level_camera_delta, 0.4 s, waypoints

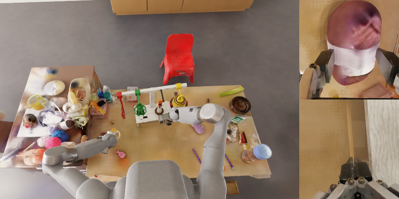R 108 1367 502, -20 96 17, -16 -21 96, 4. L -389 1419 368, -38 89 24, -90 -42 12, 54. Camera 1451, -1 89 46, 100 1 0

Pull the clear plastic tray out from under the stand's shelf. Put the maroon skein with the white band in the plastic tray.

R507500456500500500496 L500500500500500500494
